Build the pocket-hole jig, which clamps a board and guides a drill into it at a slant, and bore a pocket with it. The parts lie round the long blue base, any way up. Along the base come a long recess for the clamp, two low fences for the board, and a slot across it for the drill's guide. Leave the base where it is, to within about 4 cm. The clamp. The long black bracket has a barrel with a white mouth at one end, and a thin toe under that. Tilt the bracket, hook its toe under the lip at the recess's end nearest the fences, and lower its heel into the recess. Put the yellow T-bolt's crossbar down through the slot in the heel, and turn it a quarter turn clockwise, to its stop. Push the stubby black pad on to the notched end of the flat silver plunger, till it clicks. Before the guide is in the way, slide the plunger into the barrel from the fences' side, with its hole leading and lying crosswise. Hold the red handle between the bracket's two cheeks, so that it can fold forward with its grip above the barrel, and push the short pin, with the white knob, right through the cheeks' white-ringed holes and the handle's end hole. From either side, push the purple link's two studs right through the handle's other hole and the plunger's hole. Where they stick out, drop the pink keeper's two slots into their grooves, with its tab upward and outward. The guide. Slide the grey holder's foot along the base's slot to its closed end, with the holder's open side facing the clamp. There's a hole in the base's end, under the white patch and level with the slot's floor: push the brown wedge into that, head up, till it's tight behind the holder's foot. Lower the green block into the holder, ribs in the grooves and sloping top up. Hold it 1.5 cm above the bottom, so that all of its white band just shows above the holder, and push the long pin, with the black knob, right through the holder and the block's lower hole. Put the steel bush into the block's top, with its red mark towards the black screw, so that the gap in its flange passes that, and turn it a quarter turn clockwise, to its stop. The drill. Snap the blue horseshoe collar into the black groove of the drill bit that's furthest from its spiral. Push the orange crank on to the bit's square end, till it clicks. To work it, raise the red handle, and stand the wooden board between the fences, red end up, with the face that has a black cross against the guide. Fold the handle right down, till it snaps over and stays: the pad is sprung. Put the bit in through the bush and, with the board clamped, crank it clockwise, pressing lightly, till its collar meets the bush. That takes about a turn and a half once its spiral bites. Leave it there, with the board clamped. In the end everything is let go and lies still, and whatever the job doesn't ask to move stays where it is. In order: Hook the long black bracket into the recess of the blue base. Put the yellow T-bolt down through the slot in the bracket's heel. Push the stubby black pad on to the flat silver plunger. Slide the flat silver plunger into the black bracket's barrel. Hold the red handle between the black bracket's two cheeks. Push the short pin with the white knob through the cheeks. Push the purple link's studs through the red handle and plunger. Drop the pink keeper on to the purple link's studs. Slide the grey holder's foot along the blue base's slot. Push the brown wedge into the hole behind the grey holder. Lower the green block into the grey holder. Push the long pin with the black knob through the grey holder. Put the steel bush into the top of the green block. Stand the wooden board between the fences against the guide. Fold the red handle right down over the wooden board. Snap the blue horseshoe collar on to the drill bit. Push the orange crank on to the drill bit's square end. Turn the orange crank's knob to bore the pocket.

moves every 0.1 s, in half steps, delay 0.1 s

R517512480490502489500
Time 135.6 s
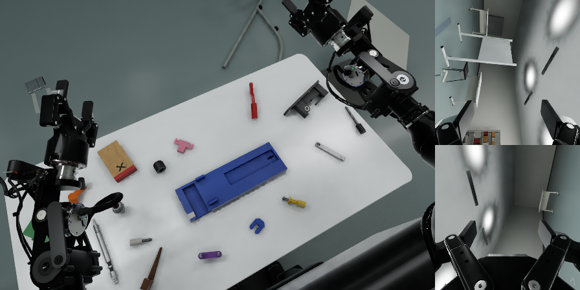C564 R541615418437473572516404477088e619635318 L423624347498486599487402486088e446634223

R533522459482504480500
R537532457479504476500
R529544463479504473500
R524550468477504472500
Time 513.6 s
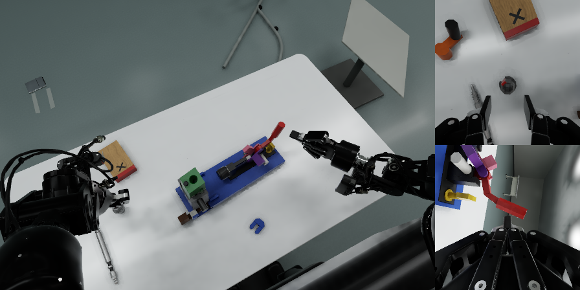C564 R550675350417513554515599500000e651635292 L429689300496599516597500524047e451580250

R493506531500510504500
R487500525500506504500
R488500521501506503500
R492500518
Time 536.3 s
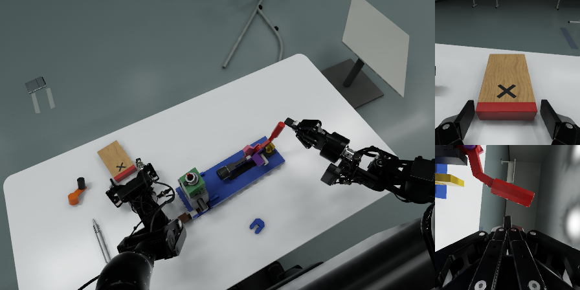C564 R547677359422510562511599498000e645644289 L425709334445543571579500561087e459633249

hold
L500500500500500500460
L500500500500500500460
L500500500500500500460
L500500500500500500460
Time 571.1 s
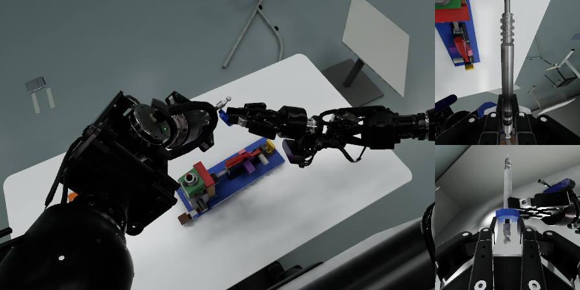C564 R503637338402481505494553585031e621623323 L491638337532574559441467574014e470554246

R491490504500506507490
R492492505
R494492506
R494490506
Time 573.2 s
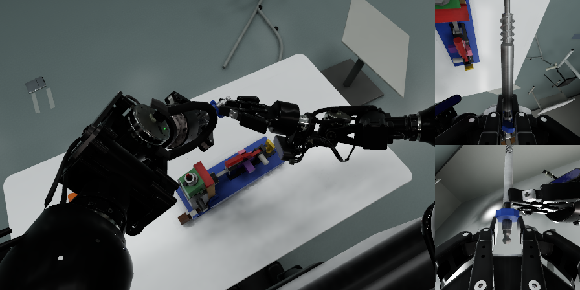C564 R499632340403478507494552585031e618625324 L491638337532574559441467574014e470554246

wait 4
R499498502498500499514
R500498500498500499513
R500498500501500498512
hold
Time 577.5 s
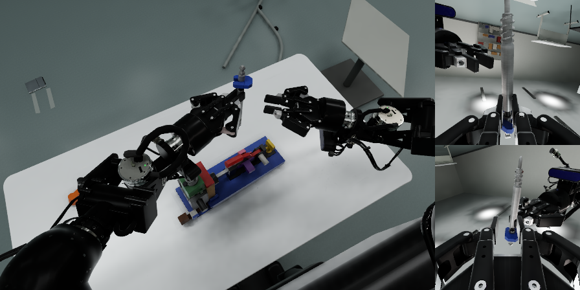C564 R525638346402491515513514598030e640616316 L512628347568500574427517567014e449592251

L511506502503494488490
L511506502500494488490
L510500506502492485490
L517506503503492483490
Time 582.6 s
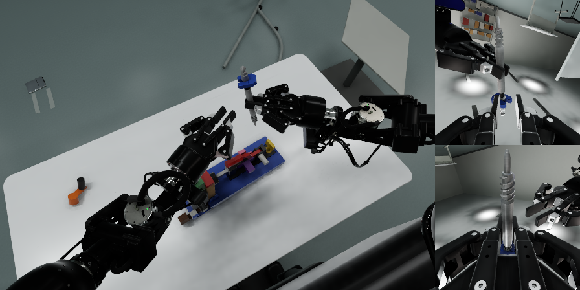C564 R514638347401492515514513598015e632620320 L502635338556492582422526556031e442602240

L436542483488488509511
L460528488491494507500
L462528489493494508500
L450536487492490509500
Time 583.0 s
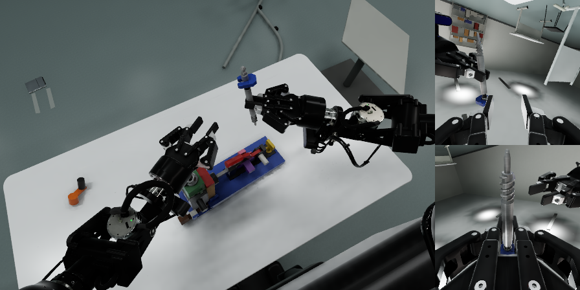C564 R514638347401492515514513598015e632620320 L492641335552500586417525550041e439601235

L435546485488488512500
L459530490491492507500
L459528490491492507500e493504477
L451536485489492510500e492504474
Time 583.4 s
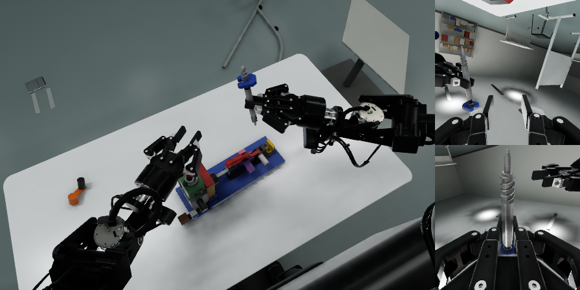C564 R514638347401492515514513598015e632620320 L482647333546508588413522543041e437600231

L436544483487488511500
L458528489491492507500
L460528488491492507500
L448538486489490510500
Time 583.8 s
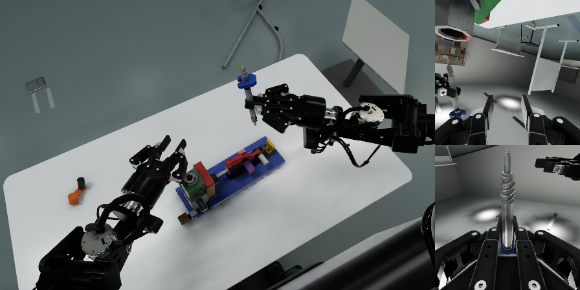C564 R514638347401492515514513598015e632620320 L473654330539517590409520536041e436600227

L437544481488488512500
L459528487491492507500
L460528485491492507500
L447534483489490510500
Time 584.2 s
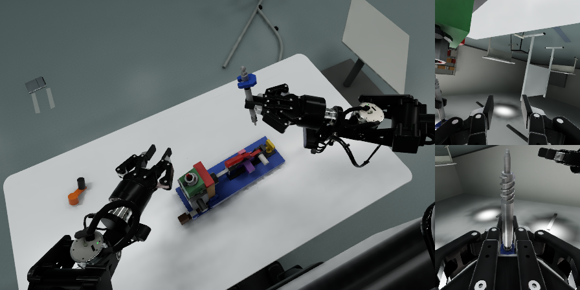C564 R514638347401492515514513598015e632620320 L463660328532525591406516529041e436599224

L436542478486488512500
L460528485491492507500
L462524486493494508500e496506486
L448532481489492510500
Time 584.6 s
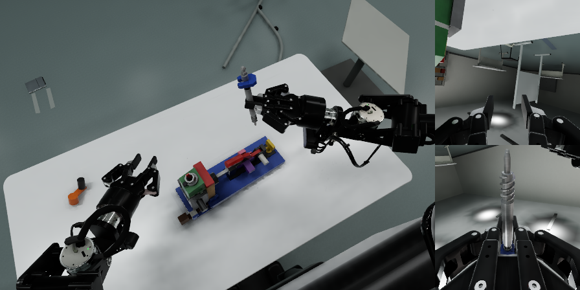C564 R514638347401492515514513598015e632620320 L453666325525533591403512522041e435598223

L434540477487486511500
L460526485491492507500
L462526482491494507500
L448534478489490510500
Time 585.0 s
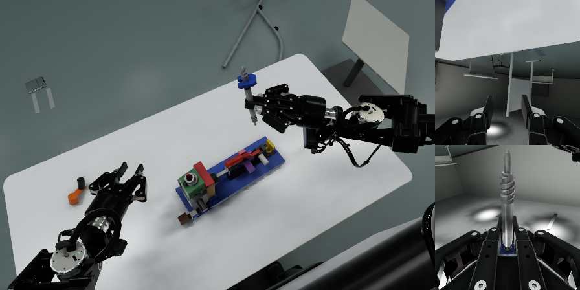C564 R514638347401492515514513598015e632620320 L443672321517540590401507515041e435599221

L435540473486488512500
L460526481490494508500
L459524483491492507500
L450532478489490510500
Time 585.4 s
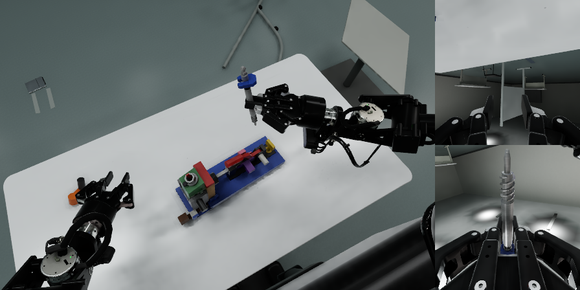C564 R514638347401492515514513598015e632620320 L433678317508547588400501508041e435599220

L440538472487488511500
L462526482491494507500
L462524482491494507500e500512493
L452532476488492509500e500512493
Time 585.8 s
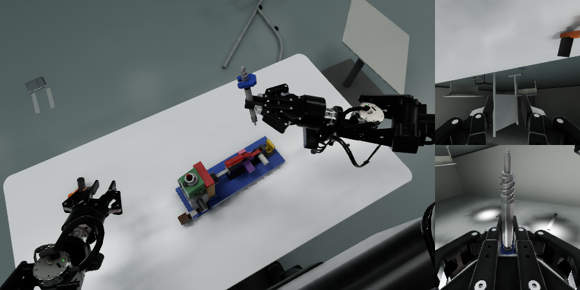C564 R514638347401492515514513598015e632620320 L423683313500554584400495503041e435600220

L437536469487488511500
L460524481490492508500
L462526482490492508500
L450532478488492509500
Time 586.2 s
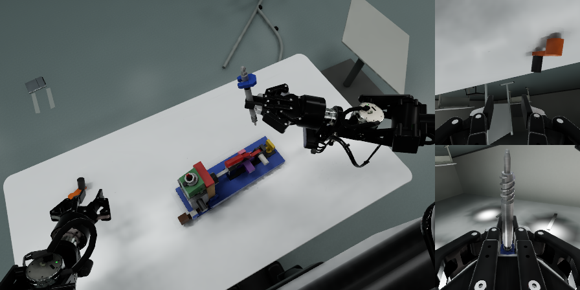C564 R514638347401492515514513598015e632620320 L413689309490559580401489496041e435601220

L444534474487490511500
L465524481491494507500
L474524489492496505500
L472526493492494505500
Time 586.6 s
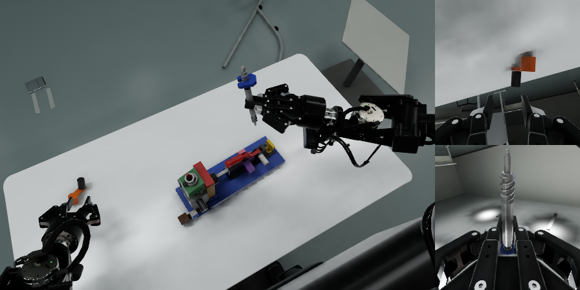C564 R514638347401492515514513598015e632620320 L403694305482564575402482492041e435603222

L475524495495496504500
L480520495495498504500
L484518495496498502500
L489516498496498502500
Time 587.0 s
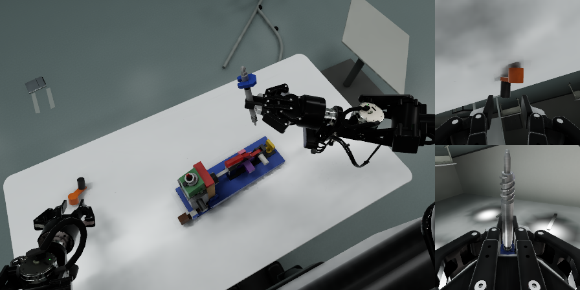C564 R514638347401492515514513598015e632620320 L398697305478565573403479490041e436606224

L490514497
L490512497497498501500
L489512496496496502500
L492512498
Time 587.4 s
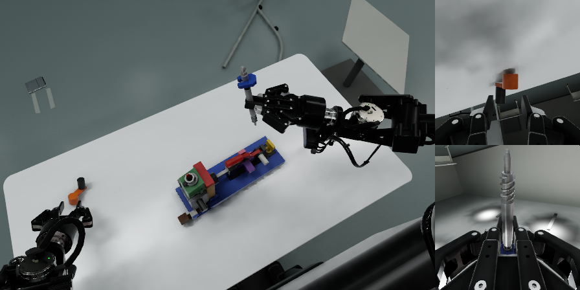C564 R514638347401492515514513598015e632620320 L396699304476566571403477489041e436608225

L497508498
L499506497
L503504499
L503504499
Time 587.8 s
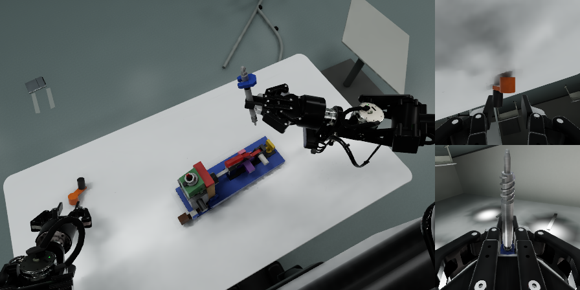C564 R514638347401492515514513598015e632620320 L395700304475567570403477488041e437609226

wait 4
L497512512
L493522524
L495524525
L496520519
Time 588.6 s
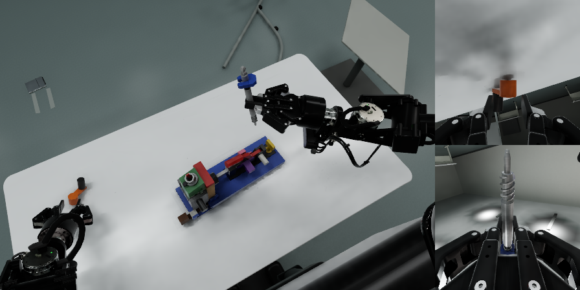C564 R514638347401492515514513598015e632620320 L394703307476567571403477489041e438613229

L496518514
L497514512
L497512510
L497510510
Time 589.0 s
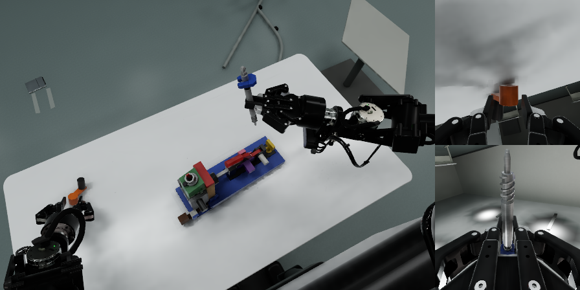C564 R514638347401492515514513598015e632620320 L393706310476567571403477489041e441618232

L497512510
L498512511
L499508506
hold
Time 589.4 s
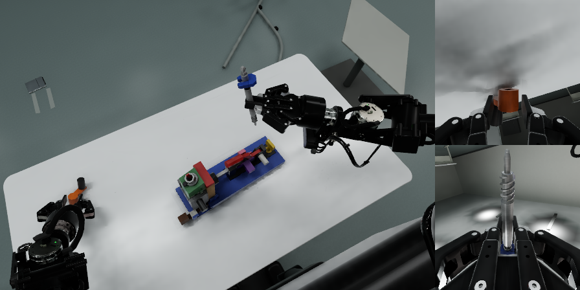C564 R514638347401492515514513598015e632620320 L393708312476567571403477489041e442621234

hold
hold
hold
L500500500498500499460
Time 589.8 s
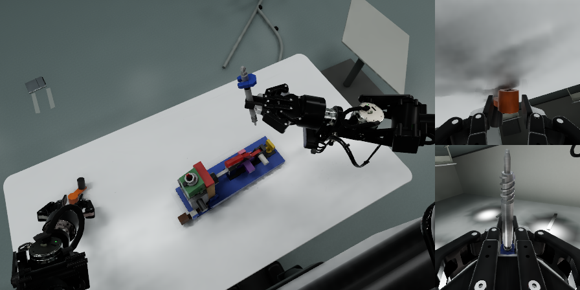C564 R514638347401492515514513598015e632620320 L393708312476567570403477489041e443621235

L500500500498500499460
L501498503500500500472
L501498503500500500473
L500498500500500500473
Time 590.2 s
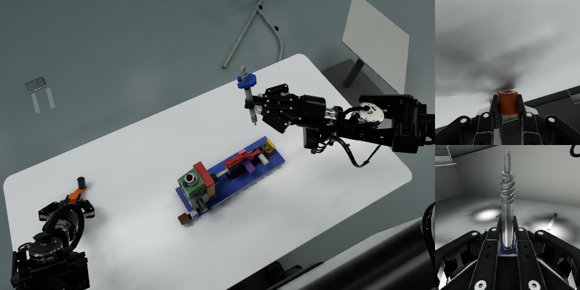C564 R514638347401492515514513598015e632620320 L393708312476567570403477489028e443621235

L500498500500500500473
hold
hold
hold
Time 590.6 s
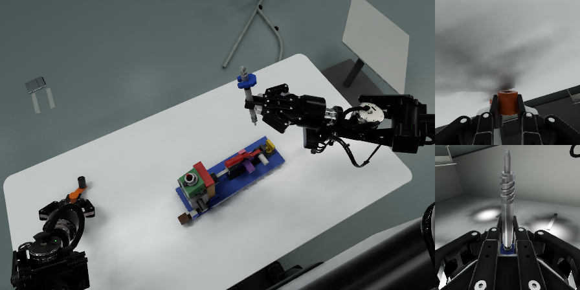C564 R514638347401492515514513598015e632620320 L393708312476567570403477489028e442619234

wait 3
L505486496
L508470491
L509460489
L508458491
L507476497
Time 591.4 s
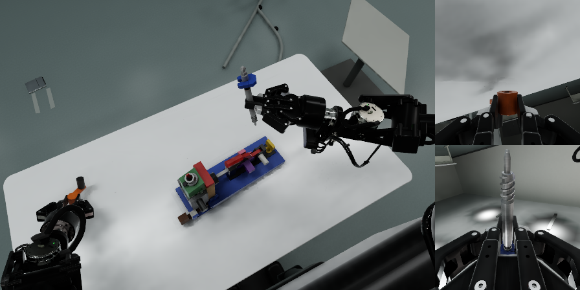C564 R514638347401492515514513598015e632620320 L395701309476567570403477489028e439613231

L501490498
L501500498
hold
hold
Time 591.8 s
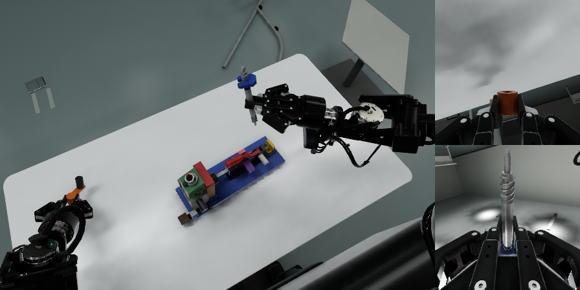C564 R514638347401492515514513598015e632619320 L395700309476567570403477489028e438609229

hold
R497490493505500499490 L515476509503502499490
R493480489513500498490 L532450517505506496490
R492472486515500498490 L541436522508506495490
R497484493508500498490 L521458512505502499490
R496494491510500499490 L530466513505504496490
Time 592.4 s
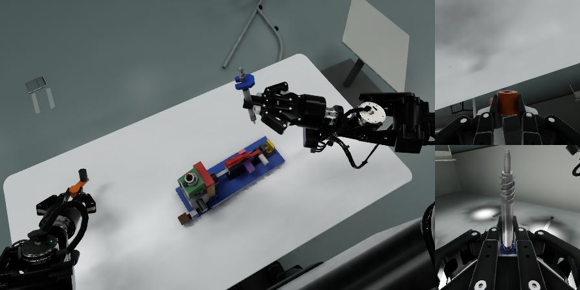C564 R513634345401492514514505599015e633618320 L401691313480565573403480491028e436603226

R494500487515502498490 L539458516506506494490
R491498483517502499490 L548446524509508493490
R493496489509500501490 L530464516507504497490
R494496490511500502490 L533466515506504494490
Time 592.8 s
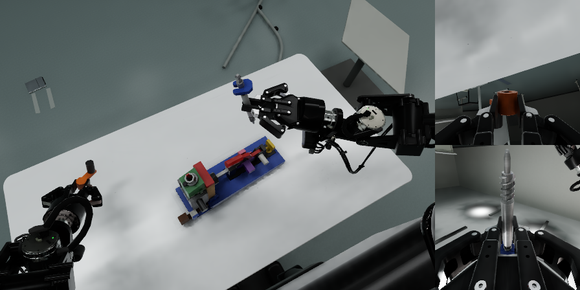C564 R512635343401492514515496599015e632618321 L409683316485563576402483494028e436598224

R494496487515500502490 L544458517507508492490
R493498484515502502490 L551446523509508493490
R495500488511502502490 L533466515507504497490
R498502492 L535466516508506495490e498496485
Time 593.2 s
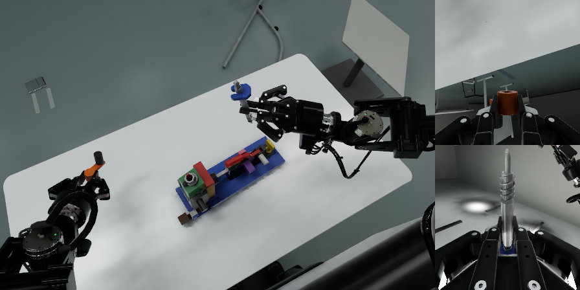C564 R511634341402490515516485598015e631619321 L417675319491560580401488498028e436595221

R501500498 L544460517506506494490e498494480
L552452519507508492490
L535468511505506496490
L534466513508504495490
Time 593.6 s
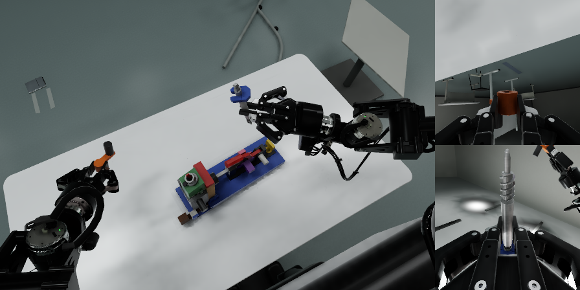C564 R511634340402490515516485598015e631619321 L426668322497557582400491502028e435593219

L545460515509506493490
L553448520509508493490
L532466512505504496490
L535466511506506494490
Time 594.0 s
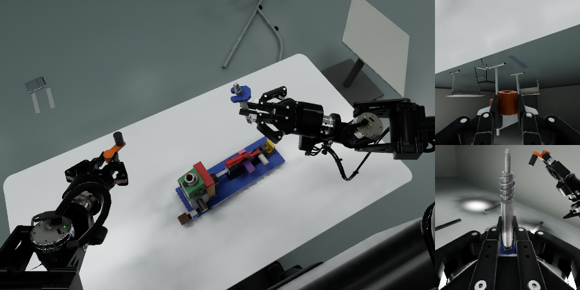C564 R511634340402490515516485598015e631619321 L434660325502553585400495506028e435591217

L546460513507508492490
L557448518509508493490
L535466511507504497490
L536466510508506495490
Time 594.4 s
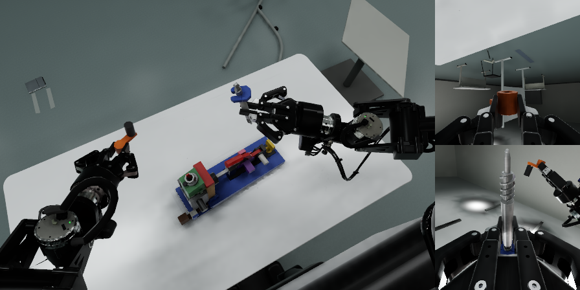C564 R511634340402490515516485598015e631619321 L443652328508549587401498510028e436589217

L544458512507508492490
L557448518509508493490
L536466510505504496490
L538466506506506494490
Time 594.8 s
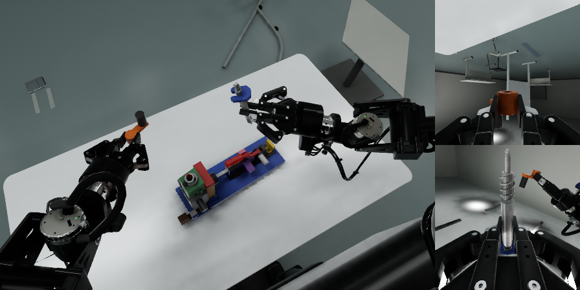C564 R511634340402490515516485598015e631619321 L451645330514544589401502514028e436587216

L545458510507508492490
L557448513509510493490
L539466509507506497490
L540466507506506494490e500506500
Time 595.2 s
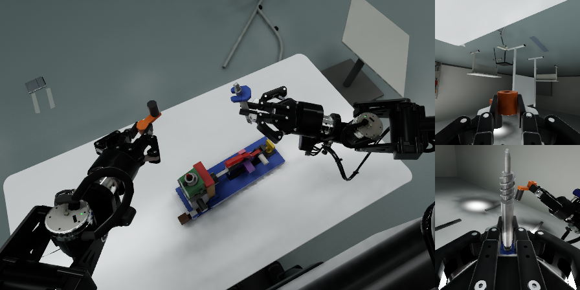C564 R511634340402490515516485598015e631619321 L460637332519539590402505519028e436587216

L548458510507508492490e499506502
L557454510507508492490
L536474505505506496490
L541468506506508494490
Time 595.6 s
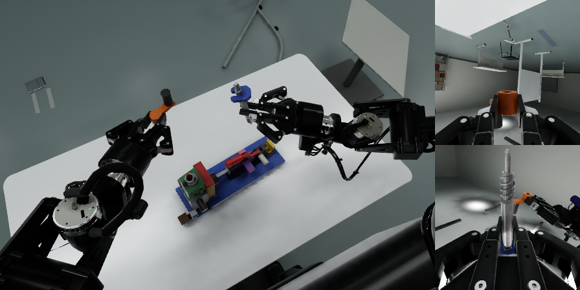C564 R511634340402490515516485598015e631619321 L468629334525535590403508524027e436587217

L547458507507508492490
L560448508509510493490
L539468505505506496490
L539468505505506496490
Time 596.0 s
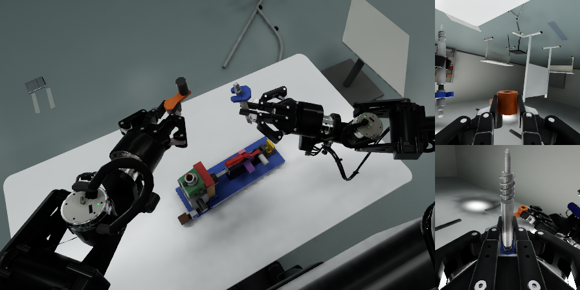C564 R511634340402490515516485598015e631619321 L477621335531529590405511529027e437586219

L550460506507508492490
L561448506510510492490
L539468505505506496490
L540468503505506496490
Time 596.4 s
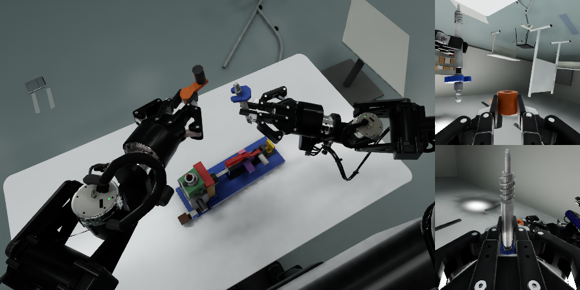C564 R511634340402490515516485598015e631619321 L486614336536524590407514534027e437585221

L552460503507508492490
L558454504509510493490
L540470503507508497490
L536480503505506496490e501510514
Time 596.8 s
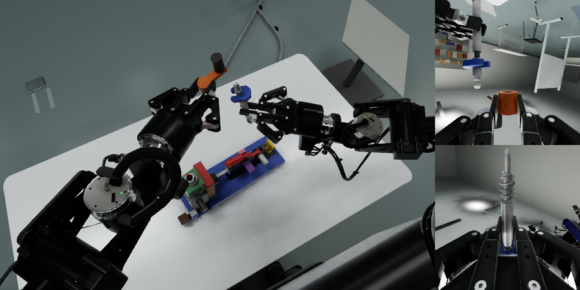C564 R511634340402490515516485598015e631619321 L495606337541519589409515539027e438584224

L537486501505506496490e500512516
L535492500503506495490
L525494501502504497490
L521494501502504497490
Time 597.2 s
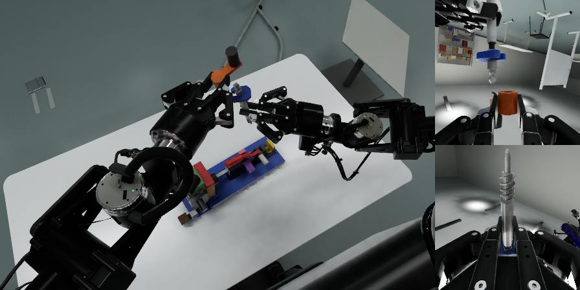C564 R511634340402490515516485598015e631619321 L500604337545515588411516542027e438585227

L519494500
L518494501502502497490
L518494501
L519496500501504498490
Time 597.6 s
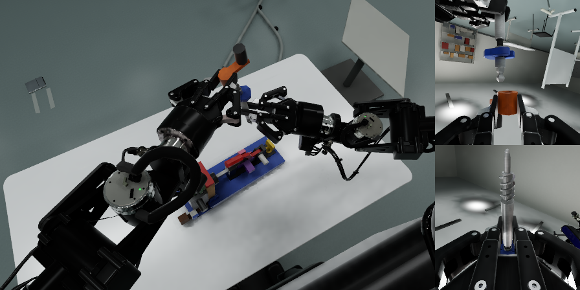C564 R511634340402490515516485598015e631619321 L503603338546513588412517544027e439586229

L514496499
L507496500
L504498500
L503498499
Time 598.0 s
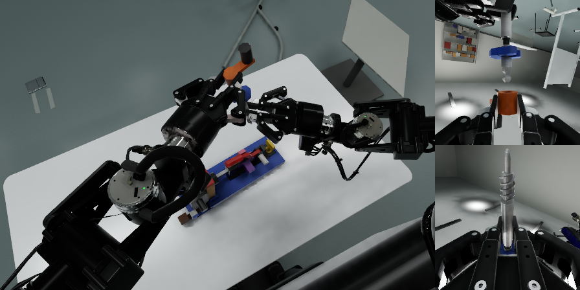C564 R511634340402490515516485598015e631619321 L505602338547513587412517545027e439586229

hold
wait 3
L501506503499500497490
L500514507497500493490
L499520509494500494490
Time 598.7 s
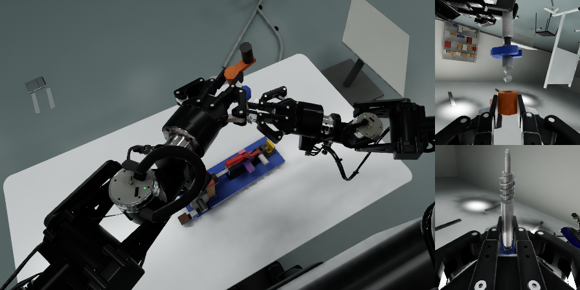C564 R511634340402490515516485598015e631619321 L506603338548512587413519545027e439586230

L498520508494500494490
L500512504
L501512503
L501510503
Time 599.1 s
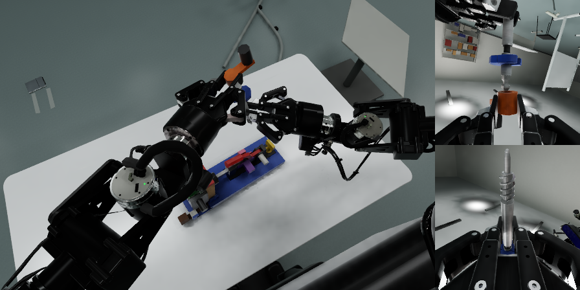C564 R511634340402490515516485598015e631619321 L506605339548513587414523545027e439587231

L501512503
L501512503
L499514502
L499514502
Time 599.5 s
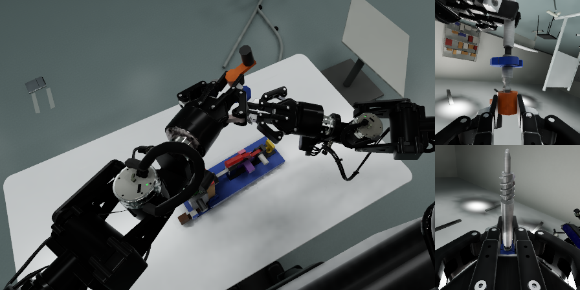C564 R511635340402490515516485598015e631619321 L506606339548512587414523545027e439588232

L499516502
L500518500
L500516500
R498496499 L500516500
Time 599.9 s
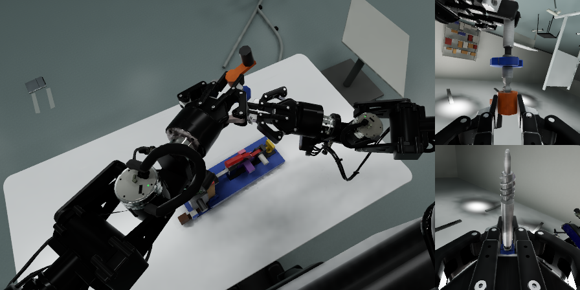C564 R511635341402490515516485598015e631619321 L506606339548511587414522545027e439588232

R498496499 L500516500
R498496499 L500516500
R498496499 L500516500
R498498499 L500516500
R498498499 L499516497
R499498497 L499514497
L501516498
L500516500
L500516500
L501516498
L501516498
L499510497498500503490
L499506495500498504490
L497504493502498504490
L499504495
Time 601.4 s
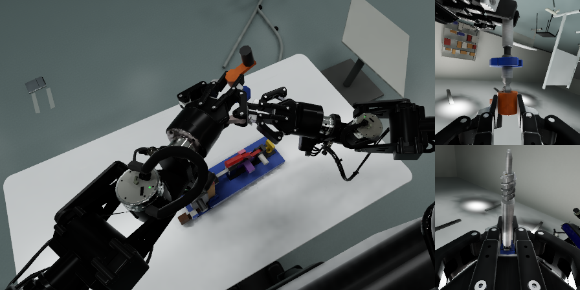C564 R511634340402489514516485598015e631619321 L506605339547511587413520545027e439588232

R500504504 L497508498
R501506503 L497510501
R501506503 L499512502
R501506503 L500514500
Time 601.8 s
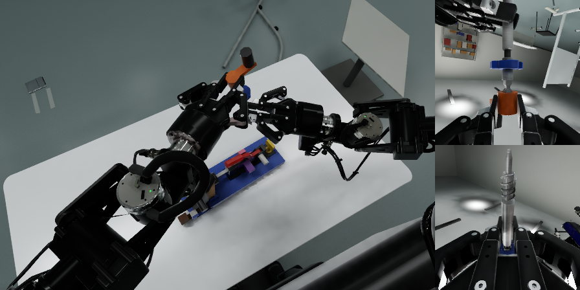C564 R511634340402489514516485598015e631619321 L506606339547510588413520545027e439588231

R501504503 L500516500
L502516501
L502514501
L500512500
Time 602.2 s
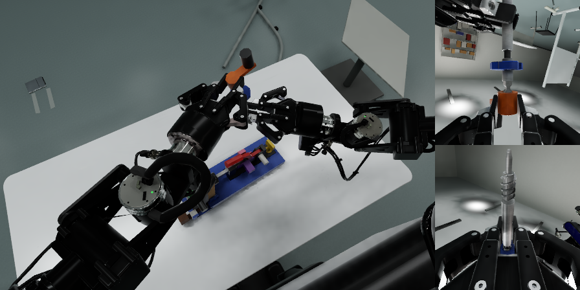C564 R511634340402490515516485598015e631619321 L506607339547510588413520544027e439589232

L501510498
L501510498
L501510498
L501508498
L501506498
L501504498
